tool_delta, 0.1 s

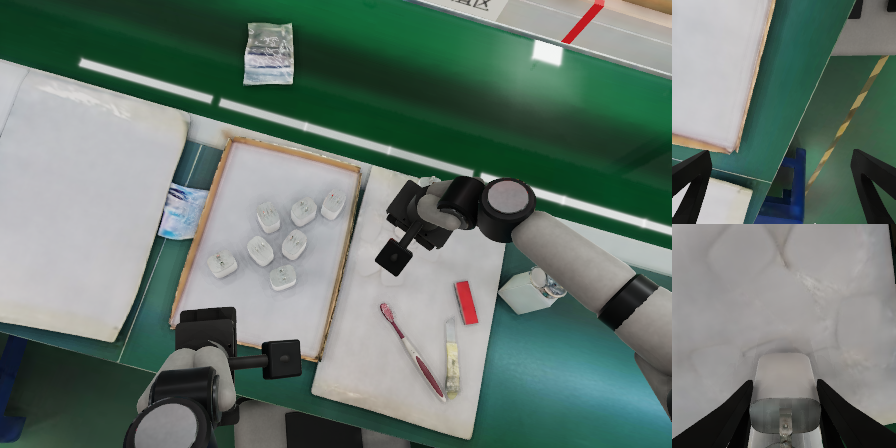R 208 741 210, 0 100 -1, -81 1 59, 40. L -90 647 -12, 0 100 0, 9 0 -100, 89. Camera 796, 10 96 28, 99 -11 0

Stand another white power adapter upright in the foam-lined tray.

R504503476499499491460
